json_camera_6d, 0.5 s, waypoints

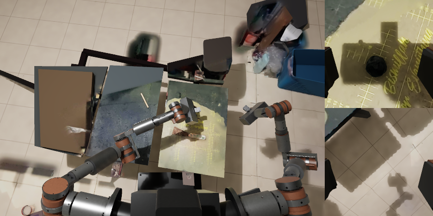R 499 36 1279, 1 6 100, 76 -65 3, 72. L 206 35 1327, 52 17 84, 22 92 -32, 67. Camera 1346, -1 -32 -95
{"right": {"position": [0.499, 0.036, 1.279], "rotation": [-0.649, -0.759, 0.049, 0.761, -0.648, 0.031], "gripper": 0.072}, "left": {"position": [0.206, 0.035, 1.327], "rotation": [0.827, -0.345, -0.444, 0.216, 0.924, -0.316], "gripper": 0.067}}

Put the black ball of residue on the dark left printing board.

{"right": {"position": [0.499, 0.036, 1.279], "rotation": [-0.649, -0.759, 0.049, 0.761, -0.648, 0.032], "gripper": 0.072}, "left": {"position": [0.210, 0.047, 1.380], "rotation": [0.828, -0.336, -0.449, 0.205, 0.926, -0.316], "gripper": 0.055}}
